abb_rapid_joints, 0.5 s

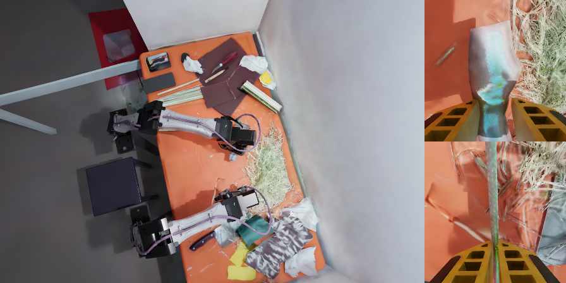R joints 3 115 88 -63 0 -14, 377 -212 64, 0 0 -100, 29 -96 0, 4. L joints -24 137 122 -57 5 -75, 487 -6 71, 25 -21 -95, 72 -61 33, 32. Camera 340 -128 1067, 5 18 -98, 96 -27 0
T_ROB_R: MoveAbsJ [3.0,115.5,88.5,-63.2,0.1,-13.9], vmax, fine, tool0;
T_ROB_R: g_MoveTo 3.7;
T_ROB_L: MoveAbsJ [-24.1,137.2,122.4,-56.9,5.5,-74.6], vmax, fine, tool0;
T_ROB_L: g_MoveTo 31.7;

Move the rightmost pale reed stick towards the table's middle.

T_ROB_R: MoveAbsJ [12.5,115.4,90.3,-65.3,-0.1,-4.3], vmax, fine, tool0;
T_ROB_R: g_MoveTo 0.0;
T_ROB_L: MoveAbsJ [-19.3,124.9,103.7,-52.7,8.2,-64.1], vmax, fine, tool0;
T_ROB_L: g_MoveTo 0.0;
